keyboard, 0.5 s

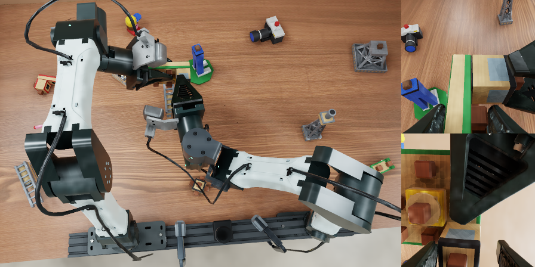R -52 651 326, -22 -2 98, 10 -99 1, 48. L -85 649 364, 83 54 12, 7 10 -99, 27. Camera 883, -1 95 31, 100 1 0

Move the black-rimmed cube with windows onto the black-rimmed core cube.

R> a1 r2 q1 L> f1 x16
